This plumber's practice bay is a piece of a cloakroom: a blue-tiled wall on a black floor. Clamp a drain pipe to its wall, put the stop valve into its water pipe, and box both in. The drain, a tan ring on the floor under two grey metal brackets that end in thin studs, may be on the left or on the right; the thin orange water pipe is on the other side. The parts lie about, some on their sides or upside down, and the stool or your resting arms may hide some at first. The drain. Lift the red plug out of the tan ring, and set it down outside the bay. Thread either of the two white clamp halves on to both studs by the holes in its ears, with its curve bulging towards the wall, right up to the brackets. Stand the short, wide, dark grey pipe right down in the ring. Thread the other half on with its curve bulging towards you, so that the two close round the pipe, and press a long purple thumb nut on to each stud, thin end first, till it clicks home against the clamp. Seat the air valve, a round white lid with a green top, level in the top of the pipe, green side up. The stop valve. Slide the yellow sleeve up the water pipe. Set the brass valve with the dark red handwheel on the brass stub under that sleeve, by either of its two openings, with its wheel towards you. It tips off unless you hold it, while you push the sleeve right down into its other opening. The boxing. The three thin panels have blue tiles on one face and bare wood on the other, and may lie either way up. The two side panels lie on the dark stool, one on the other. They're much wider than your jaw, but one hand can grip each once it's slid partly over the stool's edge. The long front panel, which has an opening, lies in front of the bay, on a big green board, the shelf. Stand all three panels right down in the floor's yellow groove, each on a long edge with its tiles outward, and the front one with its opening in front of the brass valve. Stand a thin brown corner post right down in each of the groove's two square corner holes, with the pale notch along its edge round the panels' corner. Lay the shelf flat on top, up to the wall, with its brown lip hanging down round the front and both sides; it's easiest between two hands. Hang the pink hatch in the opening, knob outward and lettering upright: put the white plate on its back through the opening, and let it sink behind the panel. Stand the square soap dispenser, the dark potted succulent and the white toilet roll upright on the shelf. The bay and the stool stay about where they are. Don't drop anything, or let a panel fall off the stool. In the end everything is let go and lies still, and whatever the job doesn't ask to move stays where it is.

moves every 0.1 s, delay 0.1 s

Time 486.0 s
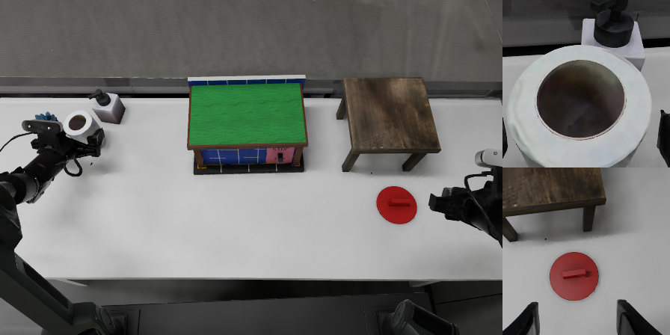C566 R590642300510579560599499486044 L391694362512550586599497488095

L501503507
L500502506
L500501503
hold
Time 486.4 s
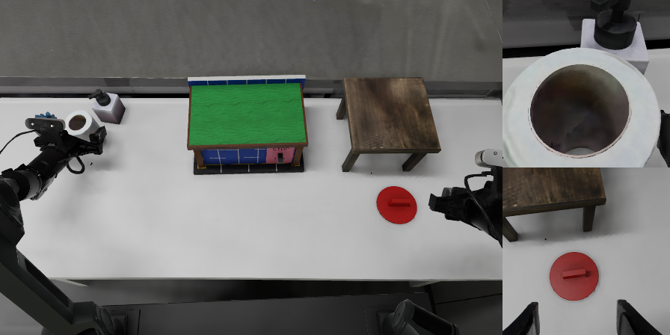C566 R590642300510579560599499486044 L391695364512550586599497488095

L499498500499500502460
L499498500499500502460
L499498500499500502460
L500498500500500502460
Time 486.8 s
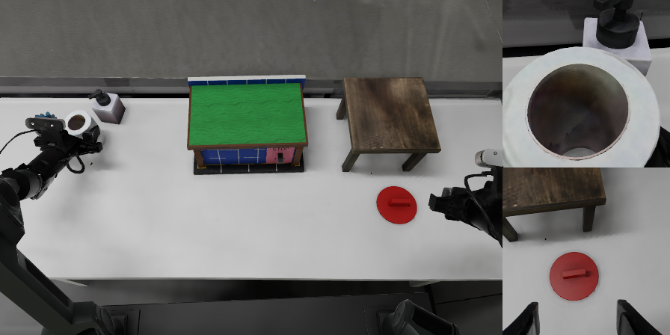C566 R590642300510579560599499486044 L391695365511550586599497489062

L501498499500500502460
L501498499500500501460
L500499499500500500460
hold
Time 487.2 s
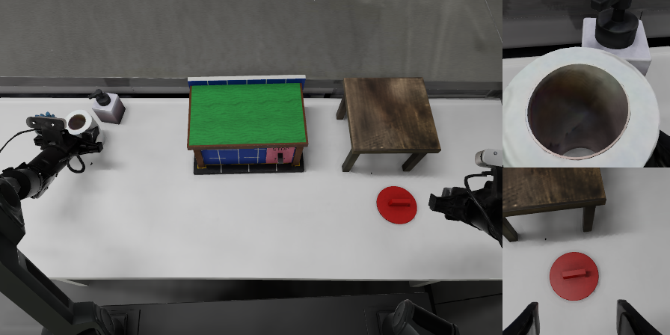C566 R590642300510579560599499486044 L391695365511551586599499488056

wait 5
L500489500
L500478499
L516471495498501501490
L531469491496501502490
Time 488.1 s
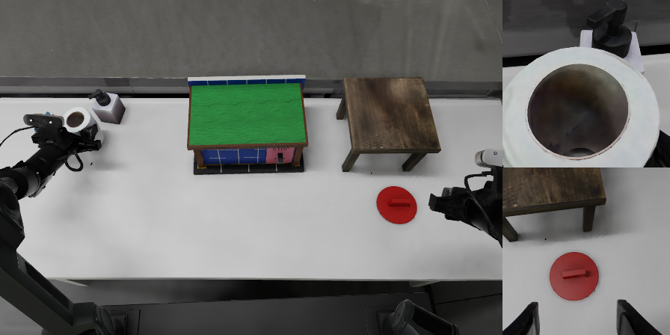C566 R590642300510579560599499486044 L391690365511550586599500488056

L539476487496501503490
L541484484496501502490
L537490482495501502490
L522496488496499501490
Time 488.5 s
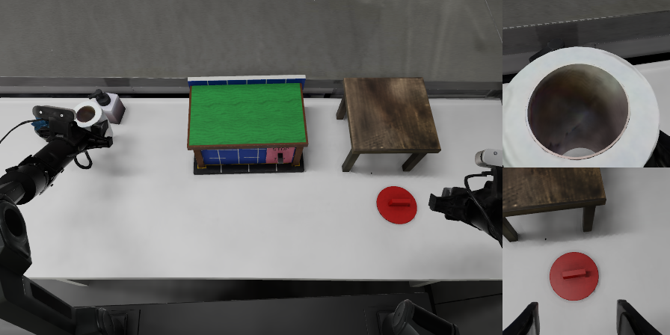C566 R590642300510579560599499486044 L403681361512552585599503485056

L521496487496499501490
L525496484496499501490
L531494480495499501490
L522498486496499501490
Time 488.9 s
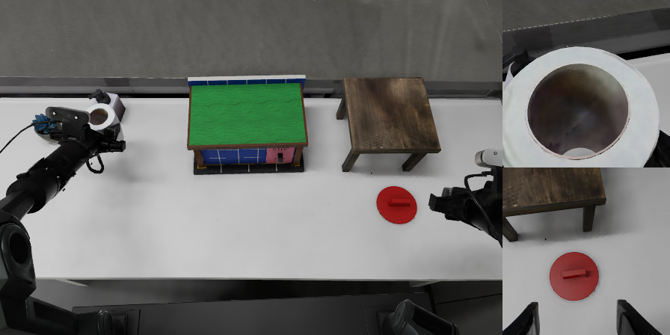C566 R590642300510579560599499486044 L414676356512554583598505483056

L528492493497500501490
L539484497499502502490
L549475502501504502490
L551469507503505501490
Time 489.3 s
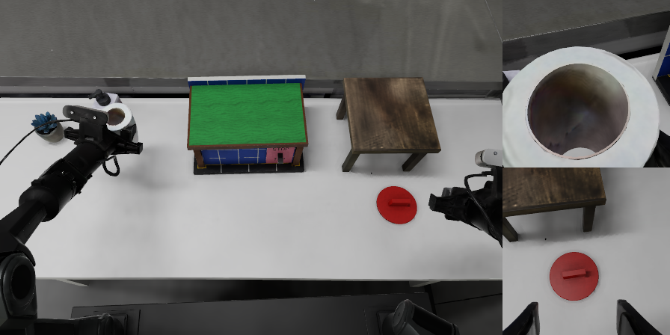C566 R590642300510579560599499486044 L426670353514554583597508479056

L551466509504504500490
L551465508504504499490
L551465503503504499490
L551465500503505499490
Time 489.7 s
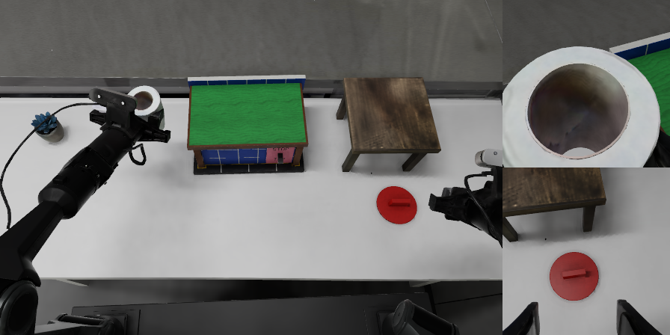C566 R590642300510579560599499486044 L444657355520548586596508473056

L551465495503505498490
L551465492503505498490
L553467491502505497490
L555468492502505497490
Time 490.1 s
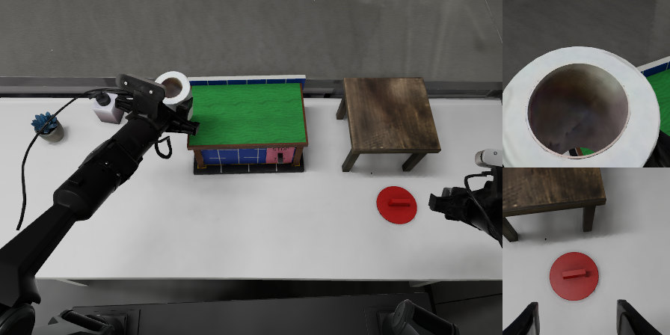C566 R590642300510579560599499486044 L460645354527543586594507467056

L551482499500504498490
L546494506498503501490
L537506511497502503490
L535513513496501504490
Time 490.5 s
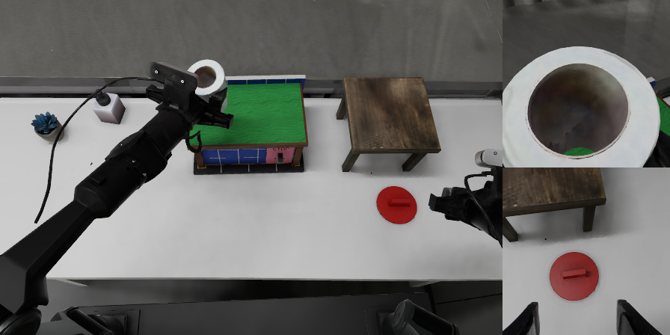C566 R590642300510579560599499486044 L479635352536539585592501461056

L537515513496501504490
L528512510497501504490
L526512509497501503490
L527511508497501503490
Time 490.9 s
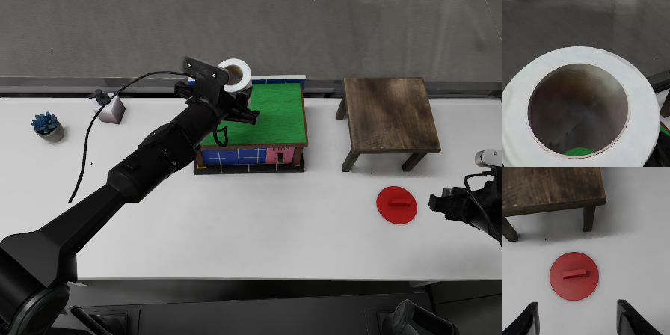C566 R590642300510579560599499486044 L491638355538543582591499458056

L531512507498502504490
L532512506498502505490
L528512505499502505490
L525510504500501505490
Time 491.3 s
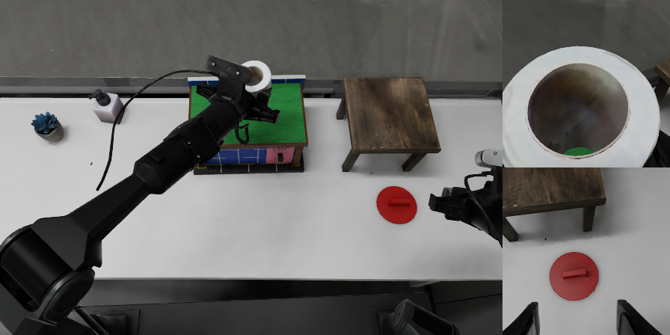C566 R590642300510579560599499486044 L500642357540546579590497457056

L522509502500501504490
L520506502500501504490
L517504502501501504490
L516504502501501504490
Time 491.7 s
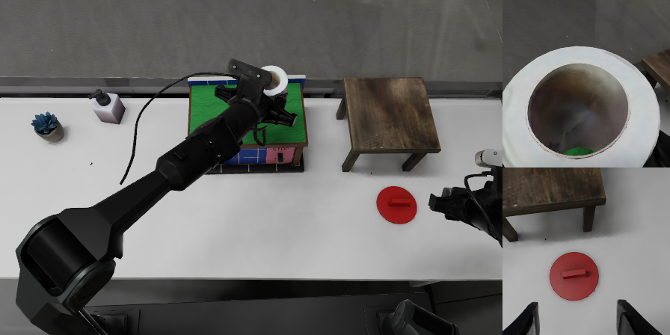C566 R590642300510579560599499486044 L508645357541549577589496455056

L516505502501501504490
L516505501501501504490
L516505501501501503490
L516504501501501503490
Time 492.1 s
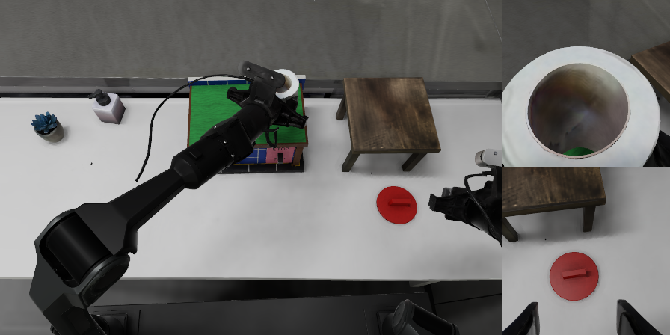C566 R590642300510579560599499486044 L514648357542550576589496454056

L510501501502501503490
L505503504502500503490
L501503506503500503490
L501503508503500503490
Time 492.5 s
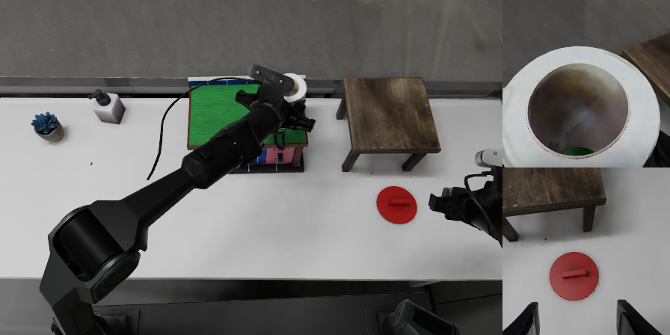C566 R590642300510579560599499486044 L517651357542552574588495453056

L500499507504500503490
L500498507504500502490
L500497508504500502490
L500498509504501502490
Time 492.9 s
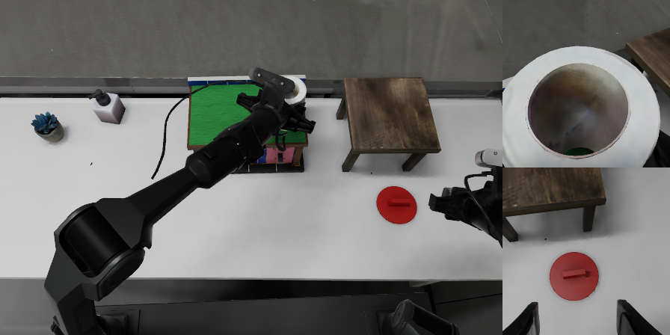C566 R590642300510579560599499486044 L518654357541553574589495454056

L499500509504501502490
L498497509505500502490
L498495507505500502490
L497494506504500503490
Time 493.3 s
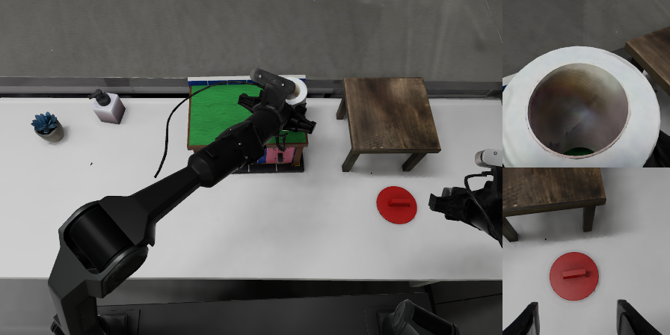C566 R590642300510579560599499486044 L518656358542553574588495453056

L497495505504500503490
L497495505504500503490
L497495505504500503490
L497495504503500502490
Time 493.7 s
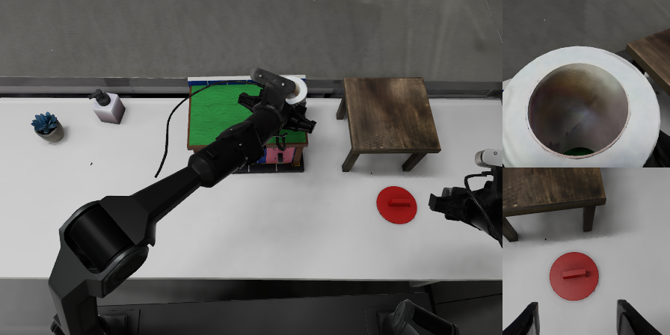C566 R590642300510579560599499486044 L518655359542552575588497453056

L498496503
L498497503
L499497502
hold
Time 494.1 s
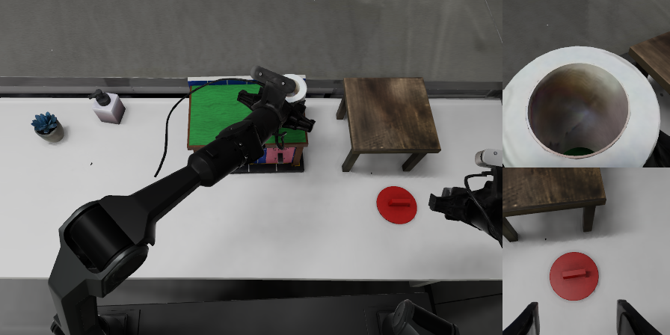C566 R590642300510579560599499486044 L518654360541551576588499453056

hold
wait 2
L499504500
L499507500
L499509499499500501490
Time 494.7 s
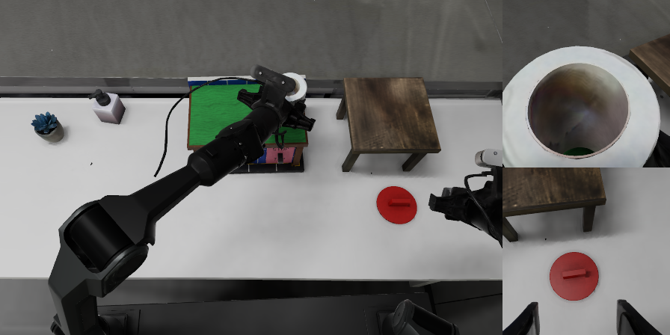C566 R590642300510579560599499486044 L518654360541550576588499453056

L500511498
L501512498
L502511497
L502511497
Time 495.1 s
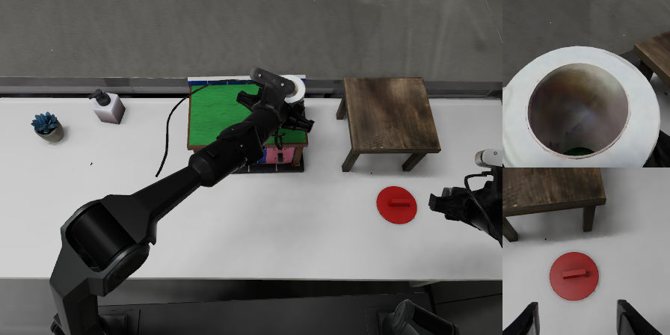C566 R590642300510579560599499486044 L517656360540551576589499454056

L503511497499501501490
L502510497
L502511497
L501512497
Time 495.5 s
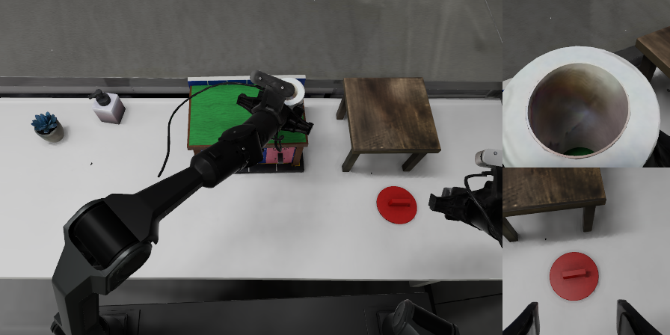C566 R590642300510579560599499486044 L517658360540551576589500454056

L501511497
L501512497
L501513497
L500514497
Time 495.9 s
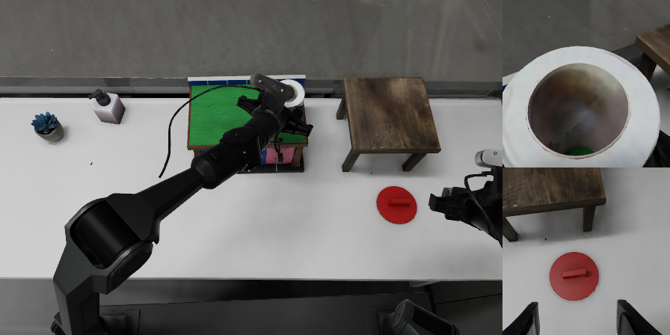C566 R590642300510579560599499486044 L517660360540551576589499454056

L500513497
L499513498
L498513498498500503490
L497513498498499503490
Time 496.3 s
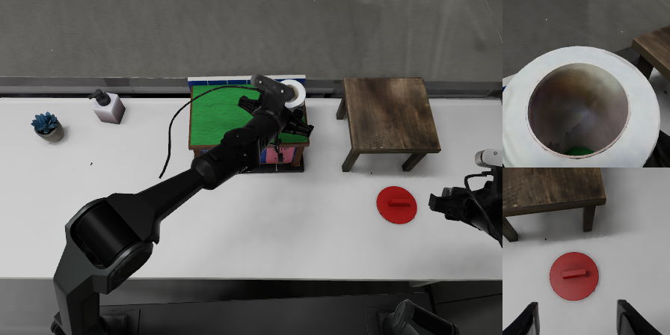C566 R590642300510579560599499486044 L518660360542549576588499453056

L498513498498499503490
L497513498498499502490
L497512498498499502490
L497512498498499502490
L500500500500500500490
hold
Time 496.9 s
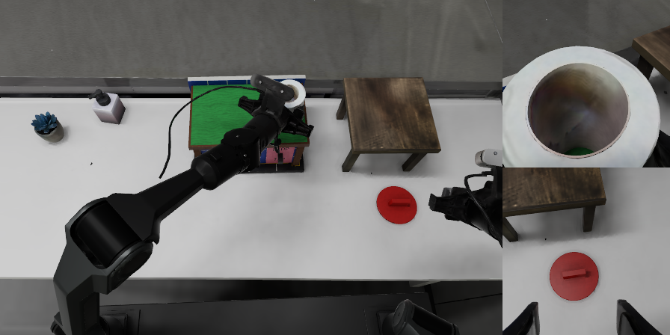C566 R590642300510579560599499486044 L518660360542549577588498453056

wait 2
L500501500500500500526
L500501500500500500526
L500501500500500500520
L500493500
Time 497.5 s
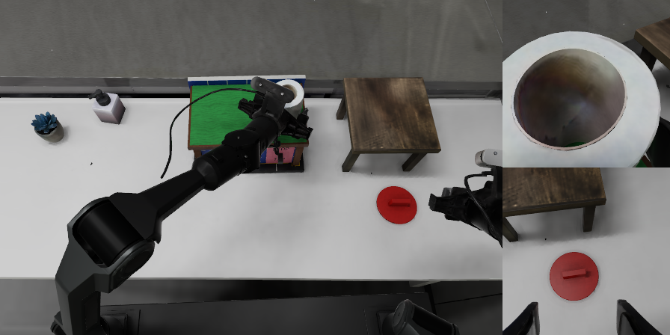C566 R590642300510579560599499486044 L518662360541551576588499453078

L501488501
L501488501
L501489500
L499490498
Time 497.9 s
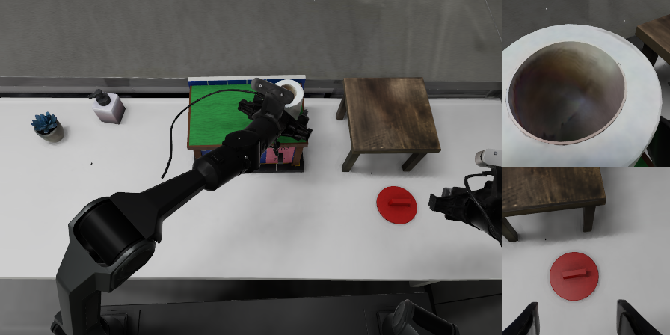C566 R590642300510579560599499486044 L518663360541551576588499453080

L497492495
L496495492
L495500490
L496502489
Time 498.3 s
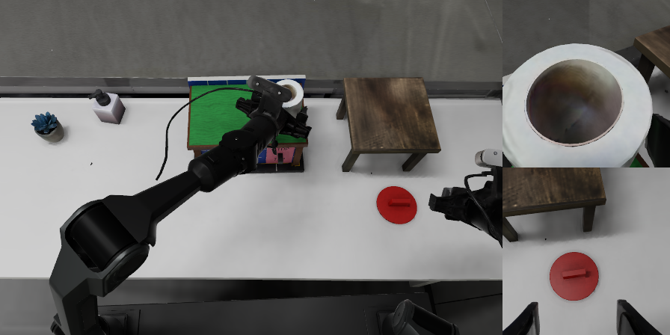C566 R590642300510579560599499486044 L517659359541549577588498453080

L496503489
L496503489
L496503489
L495503489
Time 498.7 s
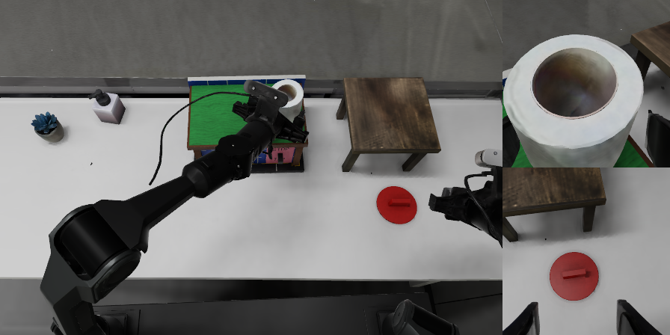C566 R590642300510579560599499486044 L515659356542548577588498453080

L494504489
L491505492499499502500
L489506494
L486507497498499503500
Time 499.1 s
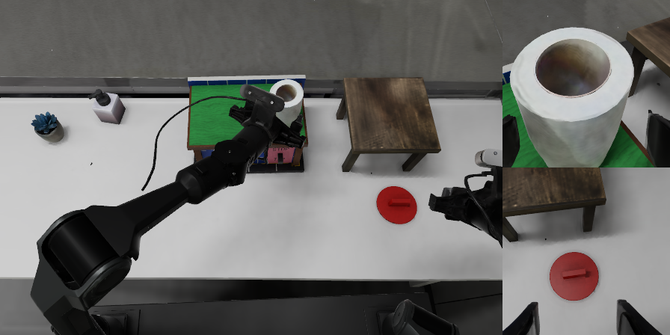C566 R590642300510579560599499486044 L514658353543548576588498452080

L484508499498499503500
L483509501498499503500
L481510503498498502500
L479511502497498502500
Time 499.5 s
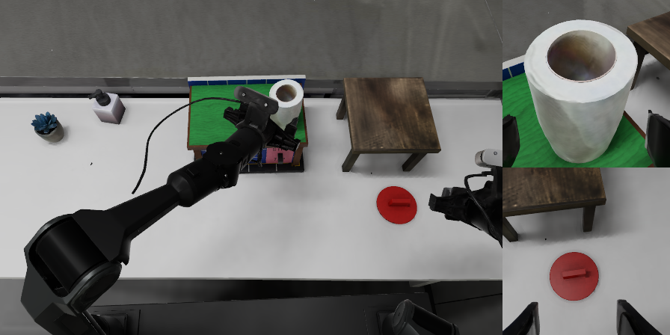C566 R590642300510579560599499486044 L511657351544549575587498451080

L477512502497499502500
L471513501496499503500
L466514500496500503500
L460515498496500503500
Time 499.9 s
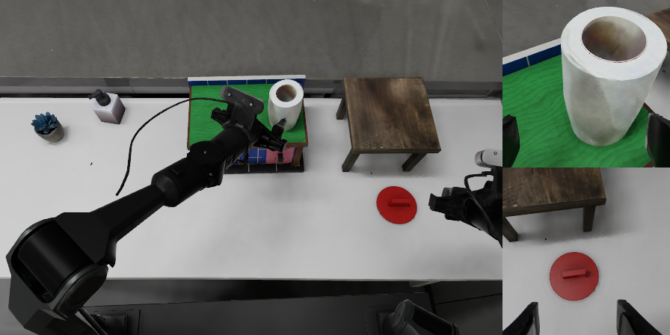C566 R590642300510579560599499486044 L505658351544550574587497451080

L456515497496499502500
L466514498496499501500
L466514495496500501500
L464516490496501500500
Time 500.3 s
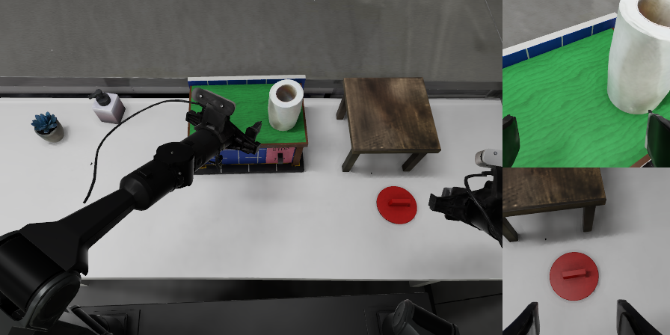C566 R590642300510579560599499486044 L491659349544553573587496450080

L469516491496501501500
L467515490497500499500
L464515489497499497500
L459515488498499497500
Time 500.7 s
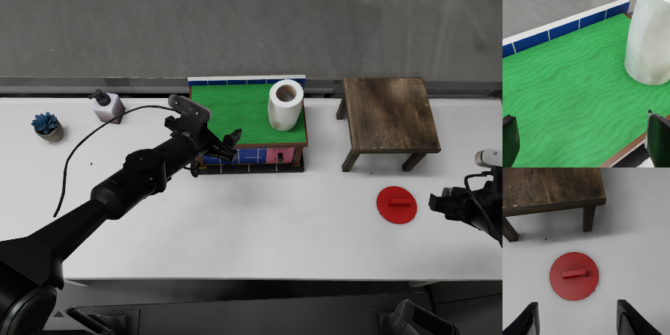C566 R590642300510579560599499486044 L481659345546553571585496448080

L458515491499498497500
L458515494499497497500
L459514497500497496500
L473514499499498496500
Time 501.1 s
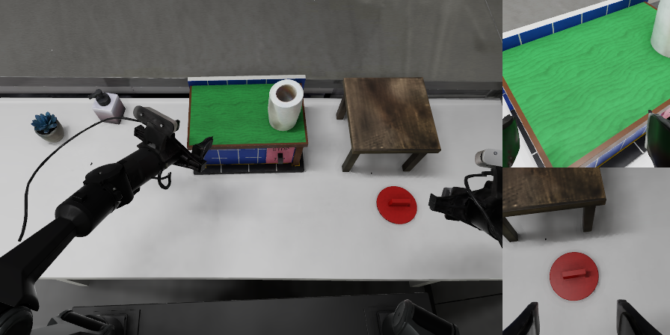C566 R590642300510579560599499486044 L466660341545550574586497449080

L473512503500497496500
L469511507501495496500
L461511510502494496500
L472511508501495496500
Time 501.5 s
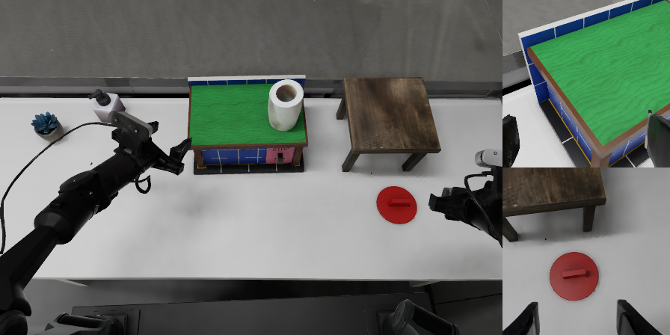C566 R590642300510579560599499486044 L454661341543547577587500451080

L473513511501494496500
L470516514500493495500
L463519518500492495500
L473519514499494494500
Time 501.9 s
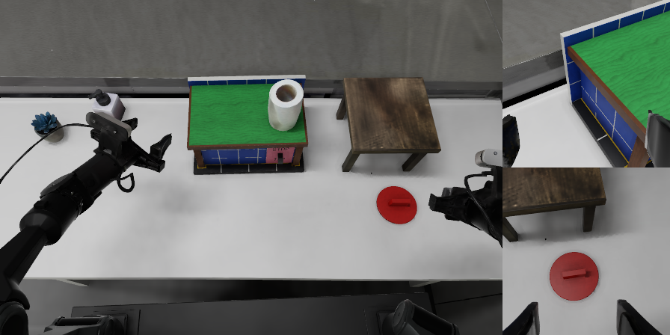C566 R590642300510579560599499486044 L444661344538544582590505456080

L474523516498494494500
L472526518498493493500
L466528522498491493500
L475521518499492493500
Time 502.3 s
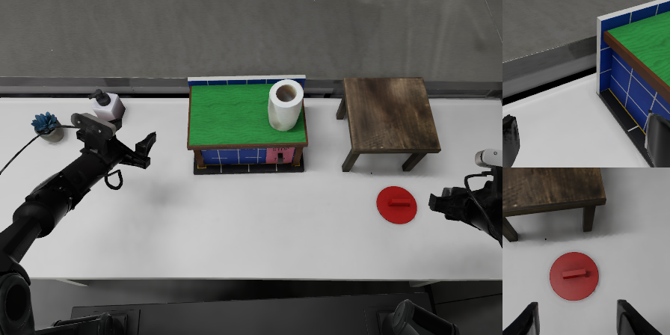C566 R590642300510579560599499486044 L434666347534544583592504461080

L474519518499492493500
L470521518500492493500
L464524520500491494500
L473519515501493494500
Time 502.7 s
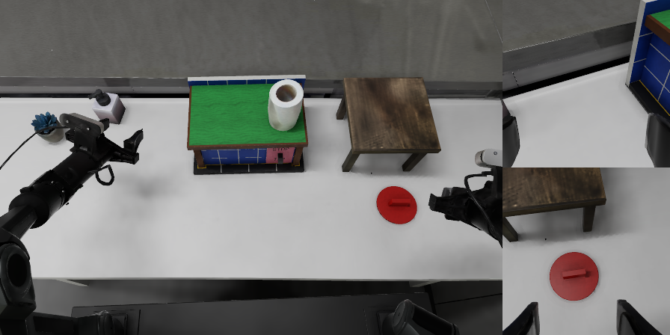C566 R590642300509579560599499486044 L424672351528545585594504467080

L473519516502493494500
L471520518503493493500
L465524521503491493500
L474518517503493493500
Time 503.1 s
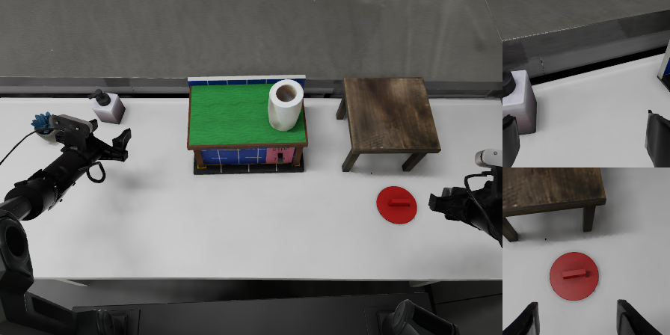C566 R590642300509579560599499486044 L415678355523545586596503472080

L477518521504494493500
L478520526506494493500
L477523529506494493500
L481518523506494494500
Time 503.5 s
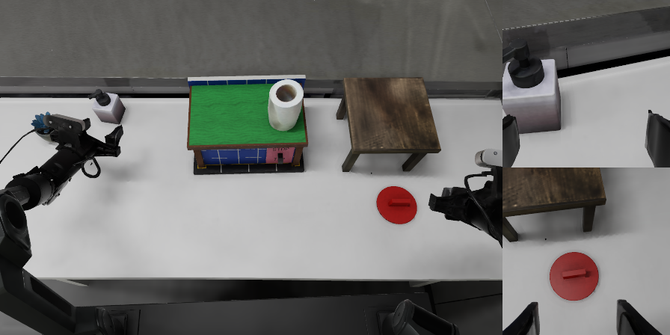C566 R590642300509579560599499486044 L408685361521544587597502476080

L484515519506495495500
L486513517507495495500
L486512516507495495500
L487510514507495495500
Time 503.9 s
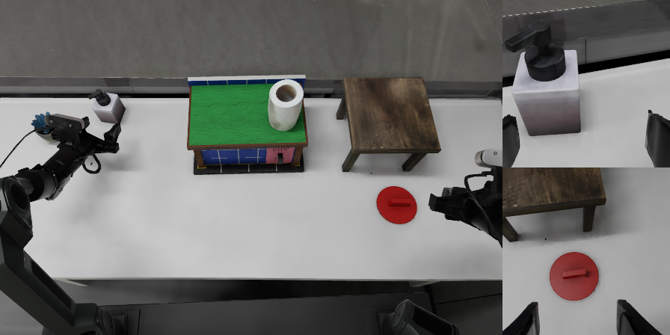C566 R590642300509579560599499486044 L403691366519542589598502478080

L488507512506496495500
L490505511506496495500
L491503510506496495500
L491503509506496496500
